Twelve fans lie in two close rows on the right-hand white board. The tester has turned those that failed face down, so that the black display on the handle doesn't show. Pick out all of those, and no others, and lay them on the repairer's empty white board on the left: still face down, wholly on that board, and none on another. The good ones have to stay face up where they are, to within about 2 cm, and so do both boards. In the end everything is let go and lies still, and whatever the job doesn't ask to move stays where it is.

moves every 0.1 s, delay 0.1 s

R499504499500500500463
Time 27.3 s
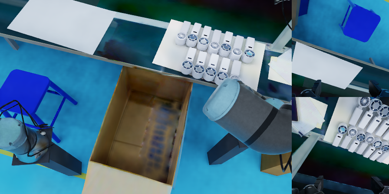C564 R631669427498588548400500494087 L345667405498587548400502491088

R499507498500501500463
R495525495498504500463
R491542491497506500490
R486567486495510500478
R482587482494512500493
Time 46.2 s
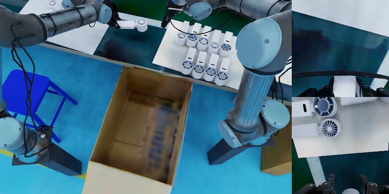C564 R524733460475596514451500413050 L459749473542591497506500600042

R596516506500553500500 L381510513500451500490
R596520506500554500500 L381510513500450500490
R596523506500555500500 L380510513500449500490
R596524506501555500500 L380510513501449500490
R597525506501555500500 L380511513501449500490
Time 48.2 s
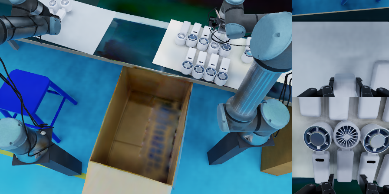C564 R594749463509596528405500531050 L371756486515591539406500535042

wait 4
R500502499 L501502500
R500504499500501500500 L501504500
R501515499 L501510500
R501525499500502500500 L501516500
R501535499 L501520500
R501541499 L501523500
R500540499 L501521500
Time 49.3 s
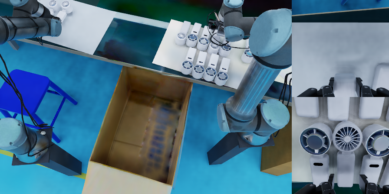C564 R595755462509596528405500532050 L371760486515591539406500535042

R500536499 L500518500
R500527500 L500513500
R500519500 L500509500
R500511500 L500505500
R500506500 L501503500
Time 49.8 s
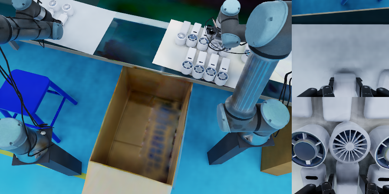C564 R595764462509596528405500532050 L371765486515591539406500535042

R500503500500500500460 L501501500500500500524
R500501500500500500460 L501500500500500500524
R500499500500500500460 L500494500500500500524
R500498500 L500488500500500500524
R500483500500500500460 L500469500500500500523
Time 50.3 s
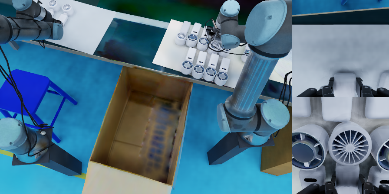C564 R595766462509596528405500532042 L371765486515591539406500535051

R500468500500500500460 L500451500500500500506
R500450500500500500460 L505445500501501500522
R500438501 L510445499501502500522
R492445501500497500490 L530458497501509500522
R485455501501494500490 L549471494500515500522
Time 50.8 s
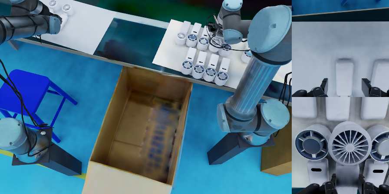C564 R595756462509596527405500532042 L372754486515591539407500536071

R464470501501484500490 L570482492500525500510
R445481500501474500490 L585489490500532500500
R427489499500464500490 L595493489500537500500
R416493497500456500490 L601495488500540500500
R409497495500451500490 L603496488500541499500
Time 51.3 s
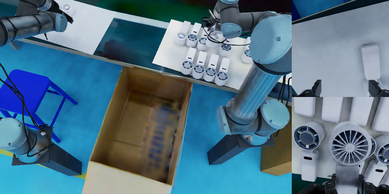C564 R583747462504596529401500514042 L392748483524591534419500558087

R405498494500447500490 L605498487500542499500
R403498493500446500490 L605499487500543499500
R402498493500445500490 L605499487500543500500
R402498493500445500490 L605499487500543500500
R402498492500445501490 L605499487500543500500
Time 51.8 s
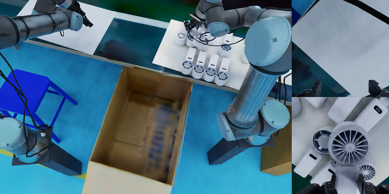C564 R555747462489596526408500460042 L423748478537591520452500587087

R402499492500445501490 L605499487500543500500
R403499492500445501490 L605499487500543500500
R403499493500448501490 L605499486500542500500
R404498495501450501490 L604499486500542499500
R411498499501460500490 L602499485500537499500
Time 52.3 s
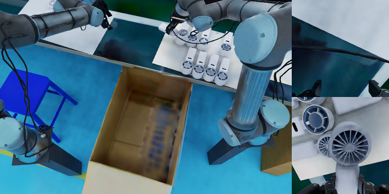C564 R526747461476596516444500417042 L455748473541591502494500600087

R418498502501470500490 L599499484500532499500
R434499504500481500490 L586499485500523500500
R449499505500489500490 L574499485500515500500
R466499504500494500490 L554499488500508500500
R479499503500497500490 L537499491500504500500
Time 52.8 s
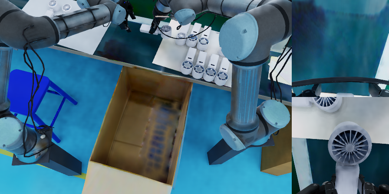C564 R504747462472596508471500404042 L482748468541591490524500597087

R488498501 L523499495
R494498501 L512499497
R497498500 L506499499500501500460
R498499500 L502499500500500500460
L501499500500500500460
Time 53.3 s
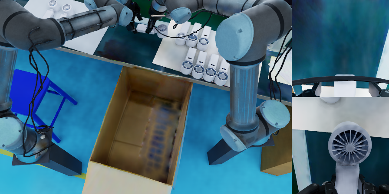C564 R500747463472596508473500404042 L489748466541591489527500596087

hold
L500499500500500500460
L500499500500500500460
L500499500500500500460
L500499500500500500460
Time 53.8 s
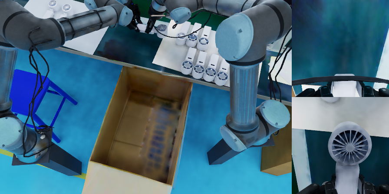C564 R499747463472596508473500404042 L489748466541591489527500596044

L500499500500500500460
L500499500500500500460
R501499500500500500514 L500499500500500500460
R501499500500500500509
R501492500500500500509
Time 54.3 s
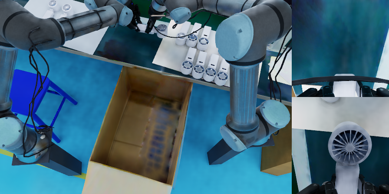C564 R499747463472596508473500404042 L489748466540591489527500596042

R501485500500500500509
R501469500500500500505 L499500501
R501455501 L498500501
R506456500 L487500504
R511462498 L476500506
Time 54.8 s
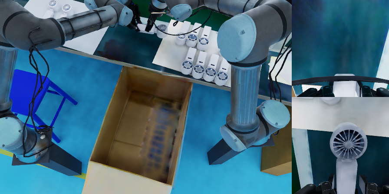C564 R500741463472596508473500404050 L489748466540591489527500596042

R521473499500505501500 L455500509500495500490
R529483500500510501500 L438501511499491500490
R538491505500521501500 L424503511500481500490
R544496510500531500500 L414505510500472500490
R548502516500540500500 L408507509500463500490
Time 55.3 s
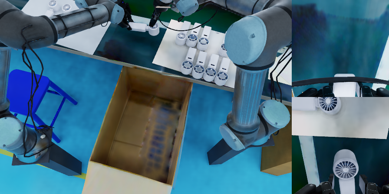C564 R506733463473596510465500406050 L476748469541591492520500598042

R550506519500547500500 L405509507500457500490
R551512522500551500500 L403510506500453500490
R552516523500553500500 L402511506500451500490
R553520523501554500500 L402511505500450500490
R553522523501555500500 L401511505500450499490
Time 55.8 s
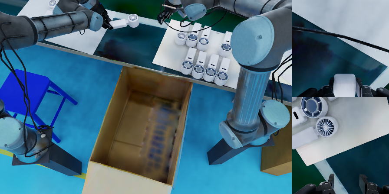C564 R521736468481596521426500433050 L448751473540591510476500597042

R553523523501555500500 L401511505500449499490
R553524524501555500500 L401511505501449499490
R553526523500555500500 L401511505501449500490
R553527523500555500500 L402511504501450500490
R548525521500550500500 L410510504500454500490
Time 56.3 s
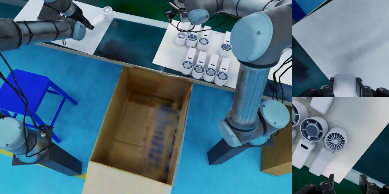C564 R538743474496596529401500484050 L418754476530591529430500572042

R544523519500546500500 L418509503500458500490
R533517514500534500500 L438507502500469500490
R524512511500524500500 L455505501500478500490
R514507507500515500500 L472503500500486500490
R508504504500508500500 L484502500500492500490
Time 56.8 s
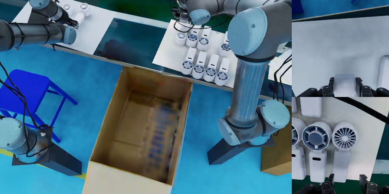C564 R550749479508596528404500527050 L396756478517591538408500540042

R504502502500504500500 L492501499500496500490
R502501501 L496500499
L497500499
hold
hold
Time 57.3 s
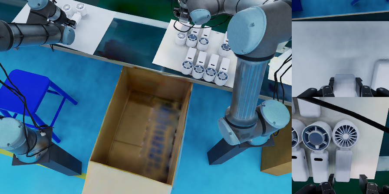C564 R551749479509596527405500532050 L394757478515591539406500535042

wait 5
R501502499500501500500 L501502501
R502505498500502500500 L501504501
R503515497500503500500 L501511501
R504525496500504500500 L501518500
R503536496500504500500 L501522500
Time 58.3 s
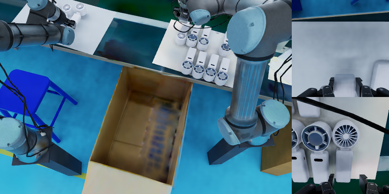C564 R551751479510596527406500533050 L393757478515591539406500535042

R502542497 L500525499
R502541498 L500523499
R501538498 L500520499
R501528498 L500515499
R500520499 L500511499
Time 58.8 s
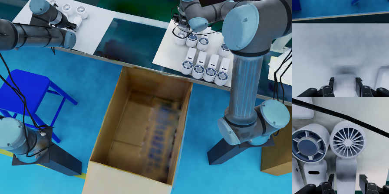C564 R552762479510596527407500536050 L393763478515591539406500535042

R500512499 L501507500
R500507499 L501505500
R500504499500500500460 L501503500500500500524
R500502499500500500460 L501502500500500500524
R500500499500500500460 L500495500500500500524
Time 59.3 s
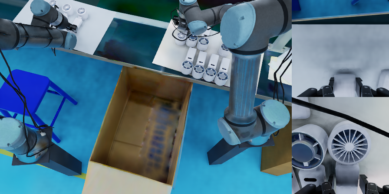C564 R552765479510596527407500536050 L393765478515591539406500535042

R500498499 L500489499500500500524
R500483499500500500460 L500471499500500500523
R500467499500500500460 L500452500500500500506
R500450500500500500460 L504446500500501500522
R499437501 L508445500500502500522
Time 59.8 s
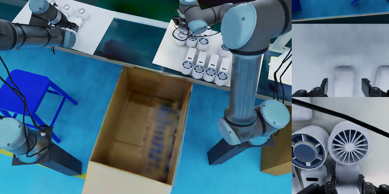C564 R552763478511596527407500536042 L393760478515591539406500535065

R495443500501496500490 L524458498500509500522
R491454499501493500490 L540471496500515500522
R480468495501483500490 L557483495500525500510
R470480492500474500490 L569490495500532500500
R460488488500463500490 L577494495500537500500
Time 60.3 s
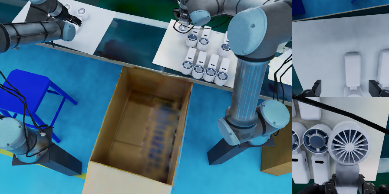C564 R550749478509596528405501530042 L402749477519591537411500545087

R453492484500455500490 L582497495500540500500
R449494482500449501490 L584499494500541500500
R447496479500446501490 L585499494500542499500
R446497478501445501490 L586499494500543499500
R445497478501444501490 L586499494500543499500
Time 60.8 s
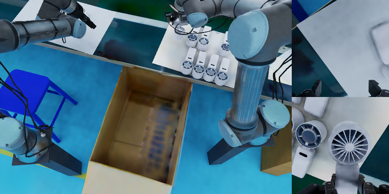C564 R537748474496596528401500485042 L426748474532591527437500577087

R445497478501444501490 L585499494500543500500
R446497477501443500490 L585499493500543500500
R446497478500443500490 L585499493500543500500
R446497477500443500490 L585499493500543500500
R446498479500447500490 L585499493500542500500
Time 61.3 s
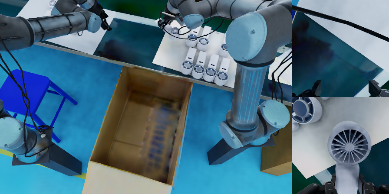C564 R520747467481596521427500432042 L451748472541591510477500597087

R447498481500450501490 L584499493500542500500
R451498486500460501490 L582499492500537500500
R456498491500469501490 L580499490500532499500
R465498496500480501490 L570499490499522499500
R473498499500488500490 L560499489499515500500
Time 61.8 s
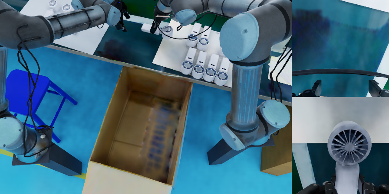C564 R505747463473596510466500406042 L476748469541591493517500599087

R482498500500494500490 L543499491499508500500
R489498501 L530499493500505500500
R493498501 L518499496
R496498501 L510499498
R498498501 L504499499500501500460
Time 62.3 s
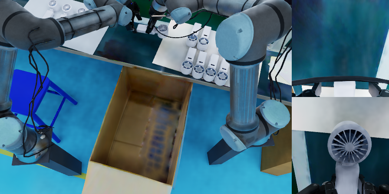C564 R500747463472596507473500404042 L489748466540591489527500596087

R499498501 L501499500500500500460
L500499500500500500460
hold
L500500500500500500460
L500500500500500500460
